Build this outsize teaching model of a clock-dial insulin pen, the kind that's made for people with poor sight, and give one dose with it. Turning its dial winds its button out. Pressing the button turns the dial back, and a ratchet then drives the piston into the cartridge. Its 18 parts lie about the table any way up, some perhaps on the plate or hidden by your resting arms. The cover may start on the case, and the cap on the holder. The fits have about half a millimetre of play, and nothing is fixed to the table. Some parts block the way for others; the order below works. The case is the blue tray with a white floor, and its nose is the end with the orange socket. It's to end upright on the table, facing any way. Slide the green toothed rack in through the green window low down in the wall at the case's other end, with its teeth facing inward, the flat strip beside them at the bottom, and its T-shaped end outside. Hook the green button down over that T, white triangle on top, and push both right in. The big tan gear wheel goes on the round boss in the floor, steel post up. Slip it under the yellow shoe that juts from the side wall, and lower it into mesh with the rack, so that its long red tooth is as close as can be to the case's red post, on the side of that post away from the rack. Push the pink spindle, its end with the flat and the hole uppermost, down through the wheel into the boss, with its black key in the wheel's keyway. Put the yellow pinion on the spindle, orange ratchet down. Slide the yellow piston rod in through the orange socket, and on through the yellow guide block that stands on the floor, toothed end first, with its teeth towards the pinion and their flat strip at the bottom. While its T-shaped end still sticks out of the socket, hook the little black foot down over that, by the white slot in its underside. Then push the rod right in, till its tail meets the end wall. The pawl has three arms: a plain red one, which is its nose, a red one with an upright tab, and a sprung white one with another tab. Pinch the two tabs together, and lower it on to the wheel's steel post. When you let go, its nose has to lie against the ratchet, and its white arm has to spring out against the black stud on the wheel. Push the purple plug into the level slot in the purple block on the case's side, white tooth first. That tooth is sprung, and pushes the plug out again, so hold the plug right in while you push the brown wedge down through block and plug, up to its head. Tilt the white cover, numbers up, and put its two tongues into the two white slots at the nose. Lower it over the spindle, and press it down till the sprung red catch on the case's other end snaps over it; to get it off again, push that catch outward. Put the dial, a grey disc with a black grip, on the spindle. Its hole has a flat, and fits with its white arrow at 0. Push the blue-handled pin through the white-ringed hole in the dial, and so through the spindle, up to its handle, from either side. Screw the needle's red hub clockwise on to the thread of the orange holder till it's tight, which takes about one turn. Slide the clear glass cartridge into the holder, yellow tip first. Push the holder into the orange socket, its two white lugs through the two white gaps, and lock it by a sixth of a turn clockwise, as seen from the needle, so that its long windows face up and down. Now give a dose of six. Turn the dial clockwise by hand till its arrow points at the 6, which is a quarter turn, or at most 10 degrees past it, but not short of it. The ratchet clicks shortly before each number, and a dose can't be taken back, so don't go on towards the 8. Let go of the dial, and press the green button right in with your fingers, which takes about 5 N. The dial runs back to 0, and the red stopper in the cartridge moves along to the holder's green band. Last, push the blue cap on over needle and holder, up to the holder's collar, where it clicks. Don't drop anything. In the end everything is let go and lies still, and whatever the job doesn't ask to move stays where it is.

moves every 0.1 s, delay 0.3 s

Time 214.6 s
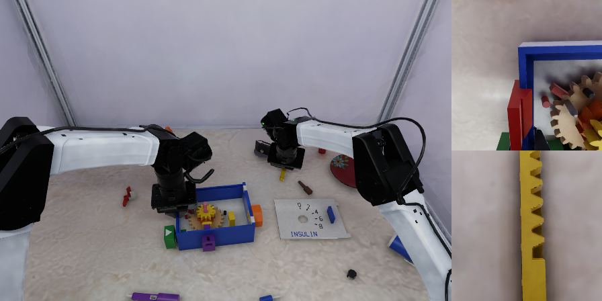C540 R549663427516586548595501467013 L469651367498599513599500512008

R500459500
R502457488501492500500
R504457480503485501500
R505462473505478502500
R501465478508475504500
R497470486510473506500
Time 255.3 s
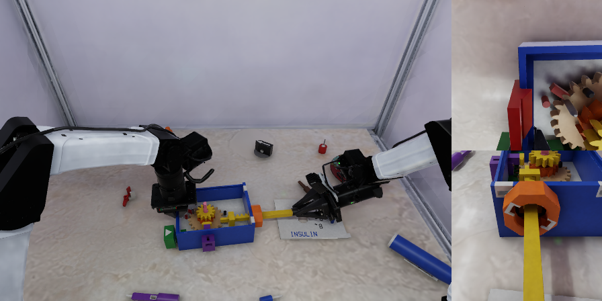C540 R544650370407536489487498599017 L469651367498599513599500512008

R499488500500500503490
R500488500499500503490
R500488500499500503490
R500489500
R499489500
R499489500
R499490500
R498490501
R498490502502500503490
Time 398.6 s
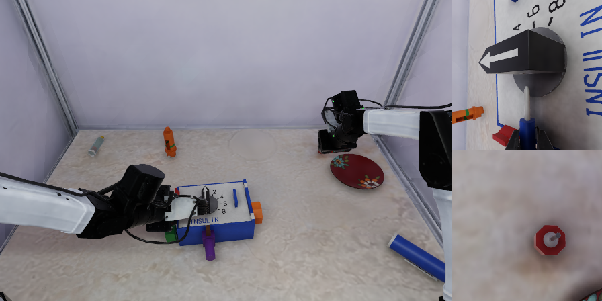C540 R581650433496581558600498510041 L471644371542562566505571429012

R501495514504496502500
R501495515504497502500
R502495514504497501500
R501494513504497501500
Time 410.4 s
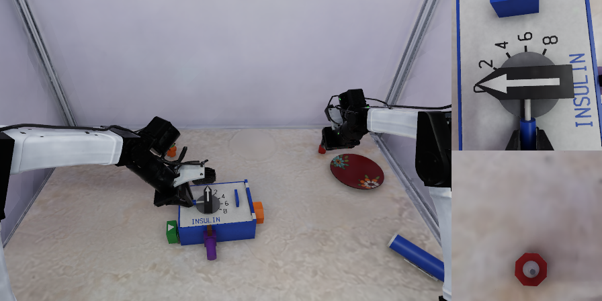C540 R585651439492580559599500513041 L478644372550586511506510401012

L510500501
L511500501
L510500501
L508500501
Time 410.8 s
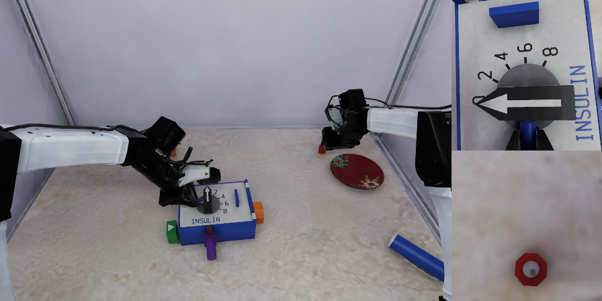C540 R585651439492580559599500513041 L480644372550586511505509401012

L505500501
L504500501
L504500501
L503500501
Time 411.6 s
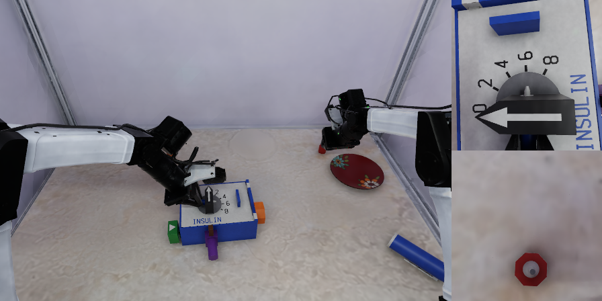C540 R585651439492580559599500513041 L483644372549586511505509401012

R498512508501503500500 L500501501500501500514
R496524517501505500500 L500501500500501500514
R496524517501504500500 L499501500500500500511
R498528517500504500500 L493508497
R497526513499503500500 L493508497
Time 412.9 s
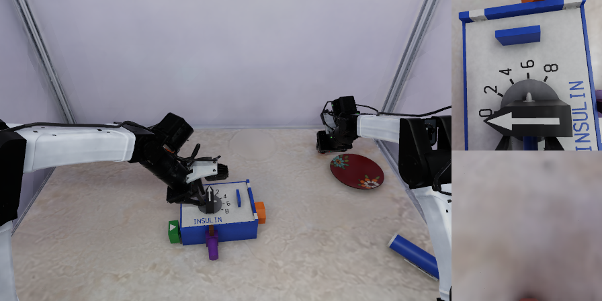C540 R585660447494580560600500510041 L485641372551585511505510401025

R498506500 L482480497
R498506500 L482482497499499503500
R498505500 L482484496499499504500
R498502500 L482488496499499504500
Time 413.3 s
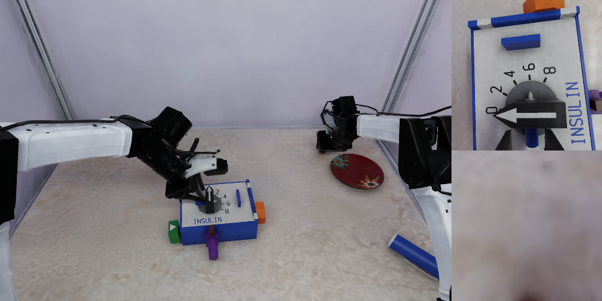C540 R585660447494580560600500509041 L485637373552585511505510401025

L483490496499499504500
R501498501 L483491496499499504500
L484491497500499503500
R501499500500500500494 L484491497500499503500
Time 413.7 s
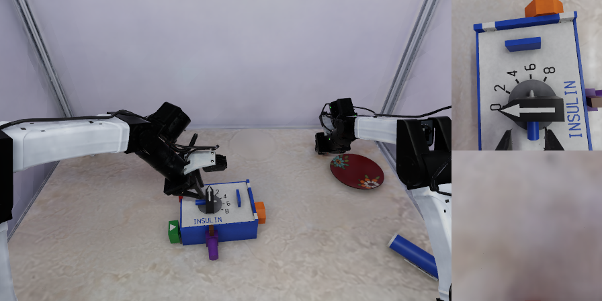C540 R584662447495580560600500509041 L484635373552585510505509401025

R501499500500500500494 L486492498
R501499500500500500488 L489497497499500503500
R501499500500500500488 L494502498499500503500
R501499500500500500488 L497505499
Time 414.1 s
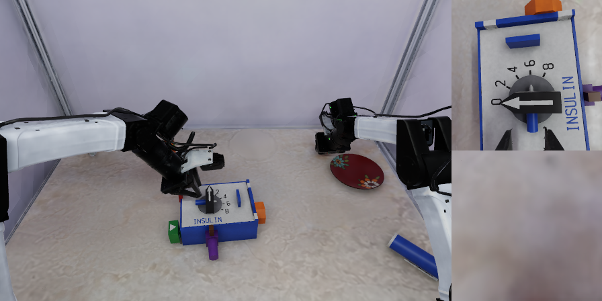C540 R584662447495580560600500508038 L482633372552585511505510401025

R501499500500500500488 L499505500
R501499500500500500488 L499504502
R501499500500500500494 L500503502
R501499500500500500494 L500503502
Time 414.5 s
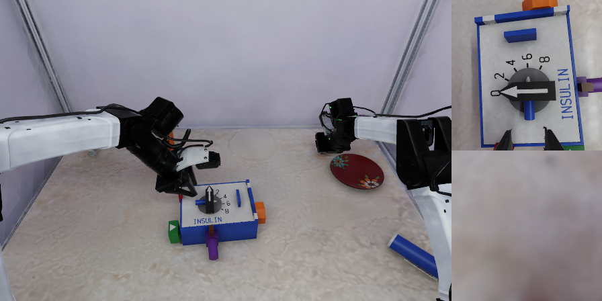C540 R584662447495580560600500508025 L480632371551586510505509400025

R500499500500500500494 L501503501
R500499500500500500504 L501503501
L501503501
L501502501
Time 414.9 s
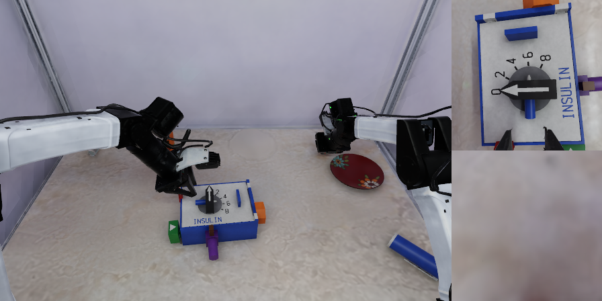C540 R584662447495580560600500508025 L480632372550586510505509401025

L501502501
L501502501
L501502500
L501502500
L501502500
L501502500
L501502500
L500502500
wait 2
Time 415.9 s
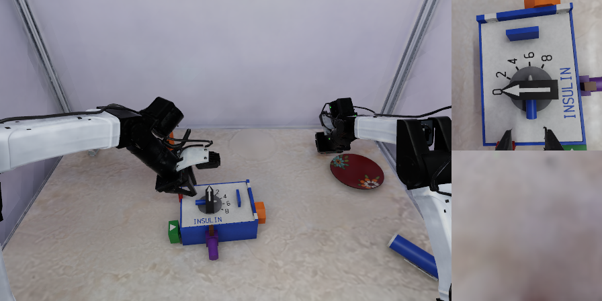C540 R584662447495580560600500508025 L480632372550586511505510401025

hold
hold
R500485500 L494490510501497495533
R500470499 L487479521503494490533
R493465488500495500500 L482480529504492485521
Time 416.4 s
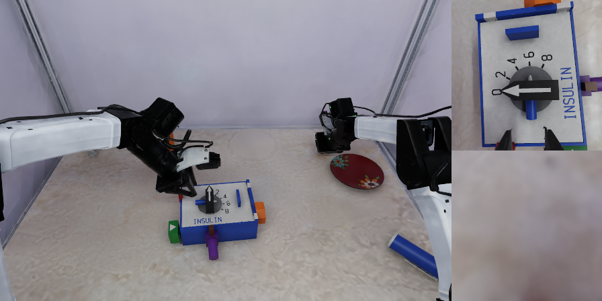C540 R584662447495580560600500508025 L480632372550586511505509401025

R485464475501491500500 L481481531505492483500
R478465463501487500500 L484484526506493481500
R479472470501488500500 L493485513505497485500
R474479471503485501500 L495483514505497484500
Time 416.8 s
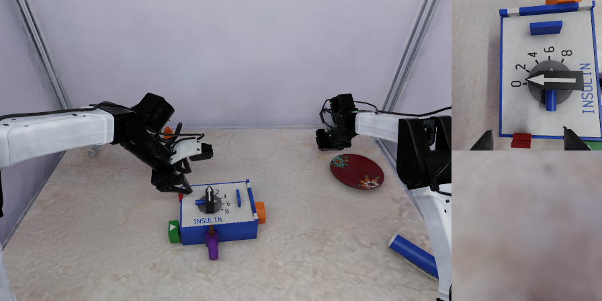C540 R584658446495580559600500509025 L476631379553583516512511401057

R472489469502484501500 L494481517506496483500
R471498456500482500500 L490482522506494481500
R475493469501485501500 L490484516505495485500
R473487471504484502500 L491482517506495484500
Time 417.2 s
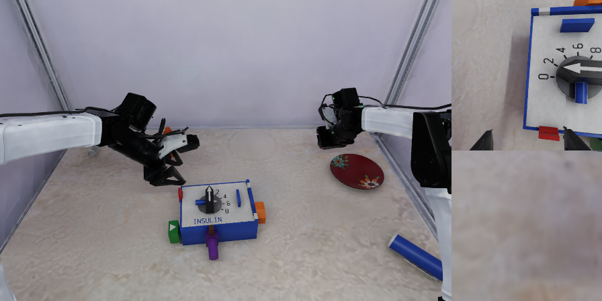C540 R580651438490580559598499518025 L471631386561576522519513403057

R473485471505483502500 L493482518506496483500
R471491460504481502500 L490484521506495481500
R475491469503484502500 L491484516505496485500
R473491470504484502500 L491488518505495485500
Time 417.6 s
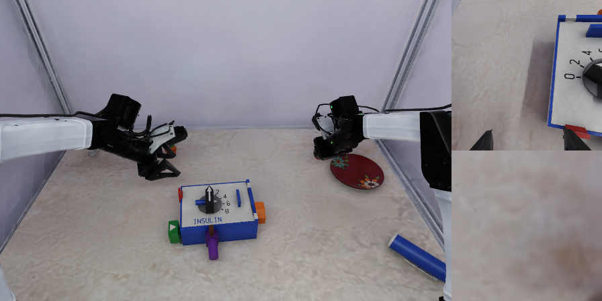C540 R574652427484582555595499530025 L467631393568567530528514405057

R473492469504483502500 L492494518504496484500
R471496458503482502500 L489499522504495482500
R475495467502485502500 L490501517502496486500
R473494467503484502500 L489505518503496485500
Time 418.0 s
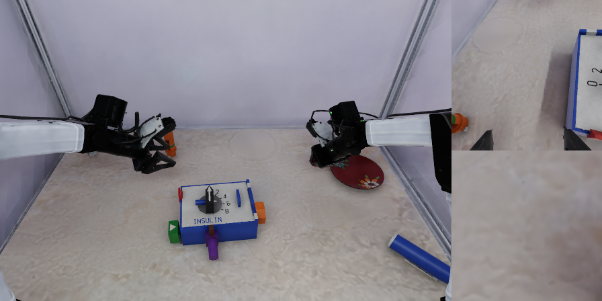C540 R568651418477582553591499542025 L463628400573557538536516408057

R474496467503483502500 L491505519504496484500
R472502456502481502500 L488508523505495482500
R476501465502485502500 L490507517503496486500
R478507470502486503500 L488509519504495486500
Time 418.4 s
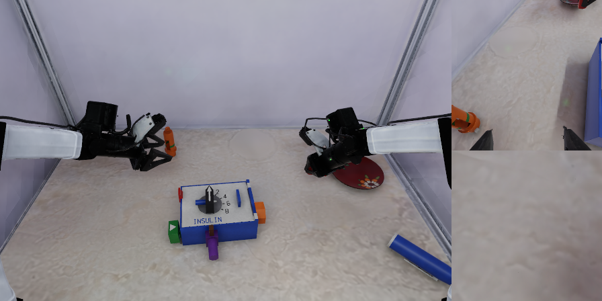C540 R562651409470581550585499553025 L459630407576546545544514411057

R480515473503487503500 L489509520506495484500
R480522470502487503500 L487515523507495483500
R483522475501489502500 L482524525505494482500
R486514485502491503500 L481523525506494482500
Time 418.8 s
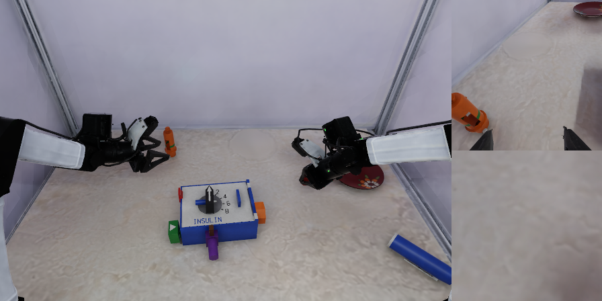C540 R556653400464581546578499563025 L455635414578536551551511415057

R491511494503494503500 L483517526508494482500
R494513493502495502500 L489502519509496486500
R496516490499496502500 L489496523511495485500
R496518489498496501500 L487493527512494485500
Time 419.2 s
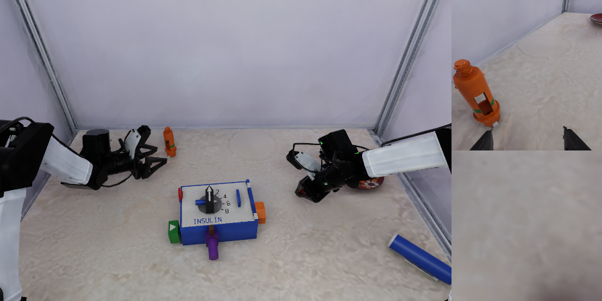C540 R553658395461581544573499568025 L450648422578525558559504419057

R497520488497496501500 L484500533513493483500
R497519488497496501500 L485504523508494487500
R497518487497496501500 L489496513506496491500
R498516487497496501500 L493488505503497494500
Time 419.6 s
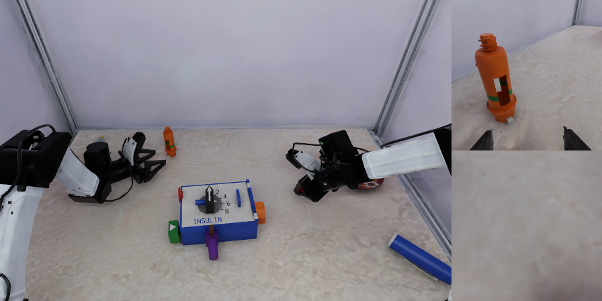C540 R552658396460579546573497568025 L447654428577512563564501423057

R498515487497496501500 L495490504502498496500
R498516487497496501500 L495492504502498497500
R498515487497497501500 L495494504501498498500
R498514488497497500500 L496495504
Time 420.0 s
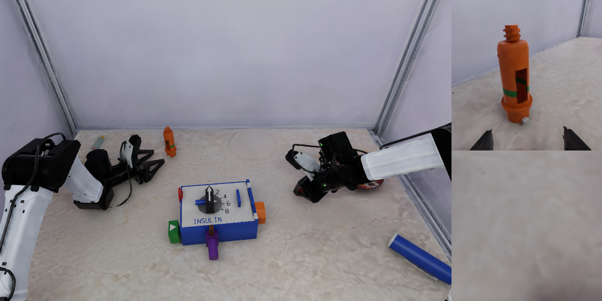C540 R552658396459579546573497569025 L445656432576503565565500424057

R498508493498498500518 L497496503
R497502498500499500518 L498497502
R498500499500499500514 L499498501
R499501499
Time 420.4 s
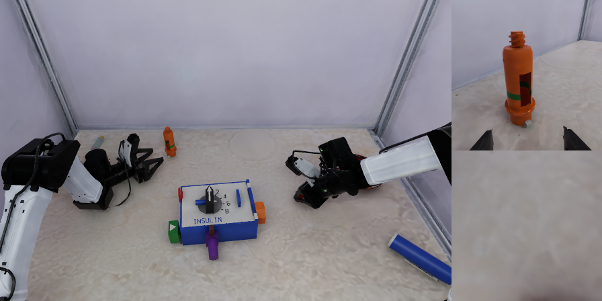C540 R552662393458580543571499570026 L444655432575501566566499425057

hold
hold
hold
hold
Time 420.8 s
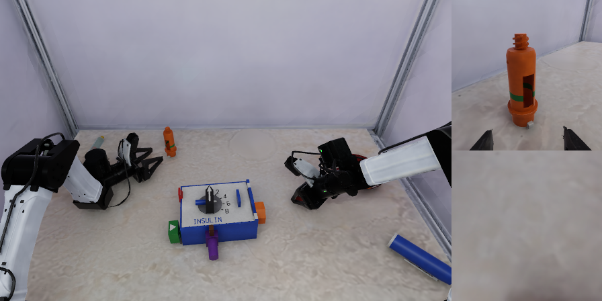C540 R551662393457580543570499571041 L443655433575500567567499425057

R506492495
R511483490
R516474485
R518462484
R514448491
R511444496
R508445497
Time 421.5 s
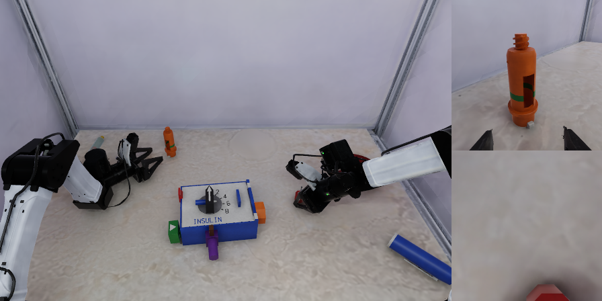C540 R553661389458581541570500572041 L443655433575500567567499425057

R505456501
R503451504498502498500
R502448503496502496500
R502445503495502494500
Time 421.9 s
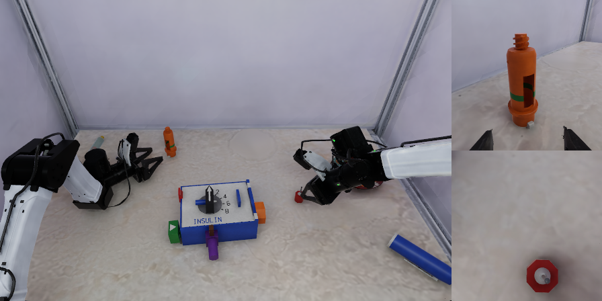C540 R555649387458581541569500572041 L443655433575500567567499425057

R503452503491502490500
R503466498486502485500
R504483496480502480500
R506498494477503477500
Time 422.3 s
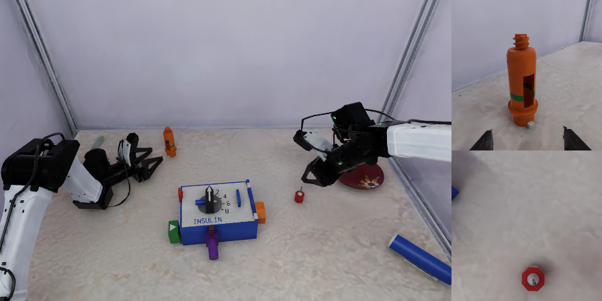C540 R554635390459582540569500572041 L443655433575500567567499425057

R510508490475503475500
R512510488476504475500
R512517488477504475500
R513524488478504476500
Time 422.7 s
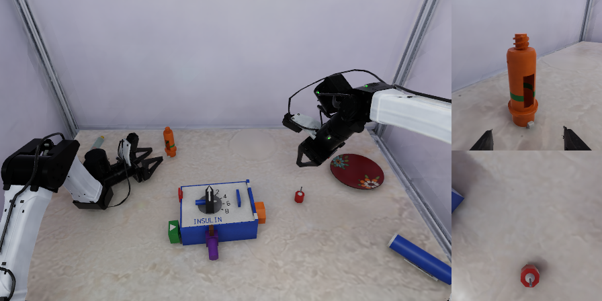C540 R550628394470591528568500573041 L443655433575500567567499425057

R515519487483504481500
R516518487488504486500
R516512488493504490500
R512508493497503493500
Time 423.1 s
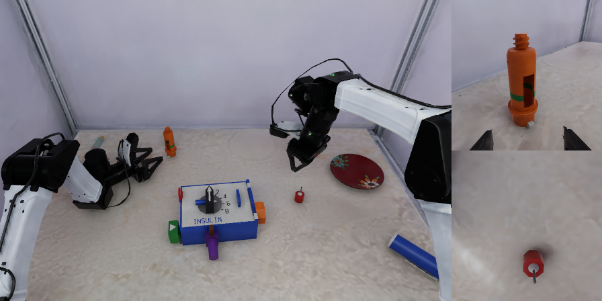C540 R548636395488599509568501573041 L443655433575500567567499425057

R510512495498503494500
R509514495498503495500
R508513497499503496500
R507510499500502496500
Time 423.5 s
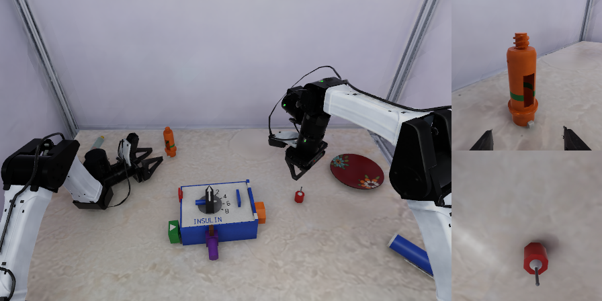C540 R550641393495600502569502572041 L443655433575501567567499425057

R506509500500502496500
R506508500500502496500
R507509499500502496500
R507509498499502496500
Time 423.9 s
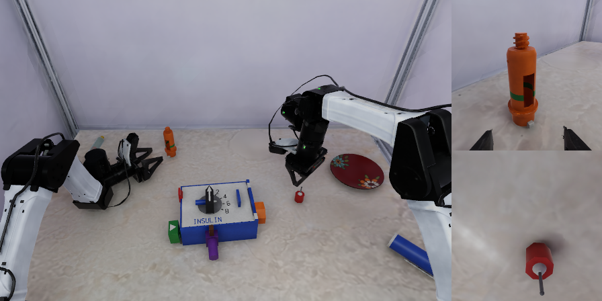C540 R551645392496600500569502572041 L443655433575501567567499425057

R508506498499502496500
R507502499499502496500
R507501498499502496500
R507501497499502496500
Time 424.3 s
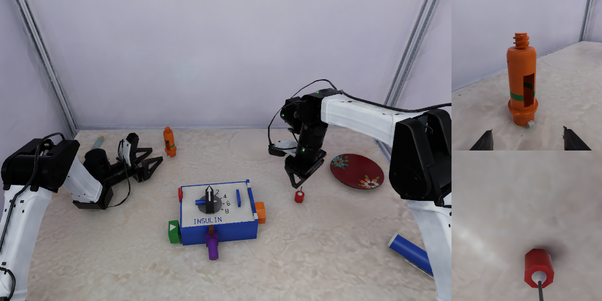C540 R550647392496600501569502572041 L443655433575501567567499425057

R507500498499502496500
R506499498500502497500
R505499499500502498500
R504499498
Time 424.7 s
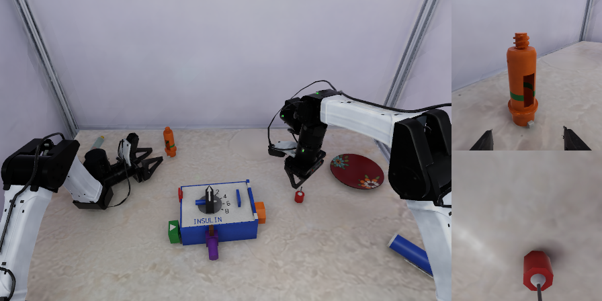C540 R551648392497600501569501572041 L443655433575501567567499425057

R503499498
R502499497
R502499497
R501499498
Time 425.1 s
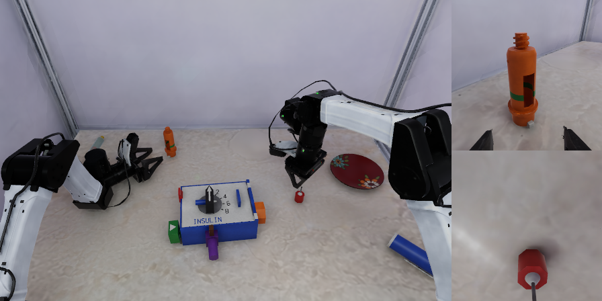C540 R551648393499600502570500571041 L443655433575501567567499425057

R501498499
R500497500
R500497501
R500497501
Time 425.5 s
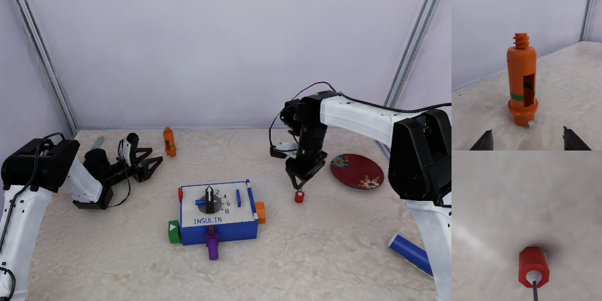C540 R552648392500600501571500571041 L443655433575501567567499425057

R500497501
R501508501500501500500 L509499509
R502517502500502500500 L515498516501501500500
R502524502500503501500 L520498521
R501521505501503501500 L518506516
R499518508502503502500 L520520509495502501500
R498515510503502502500 L518530506493501501500
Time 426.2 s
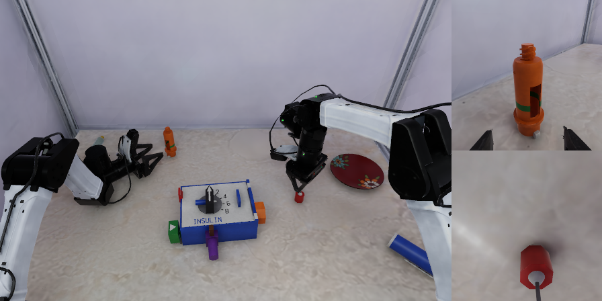C540 R553651391501600499571501571041 L444651437574498567567501426057

R499517508502502502500 L516533506493501501500
R499517506 L514533505493500501500
R499516506 L513531504493500501500
R500513506 L511530501494500501500
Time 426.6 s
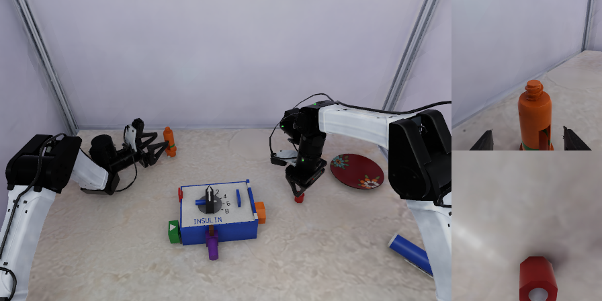C540 R553655391500600499572500570041 L448646441575495566566504425057

R500514505 L511528501494501501500
R500515504 L512529501495501501500
R500516504 L513529502495501501500
R500515504 L512529500495501501500
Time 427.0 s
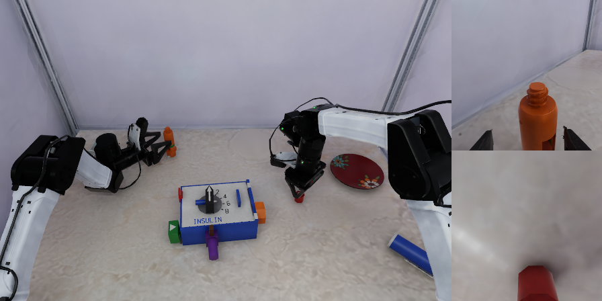C540 R553657391500600501572500569041 L450647444575496566566503425057

R501514504 L510530498494500501500
R501513503 L508529497494500501500
R501513503 L507529497495500501500
R501513502 L507528496495501501500
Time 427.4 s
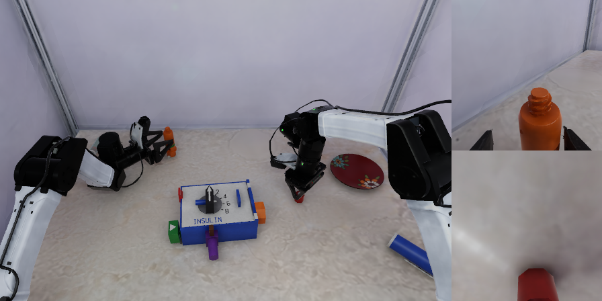C540 R553658391500600501572500569041 L451647445575496566566503425057

R501512503 L507527496495501501500
R501511502499501500460 L507525496496501501460
R501507501500501500460 L504516497497500501460
R500502501500500500475 L502505499499500501460
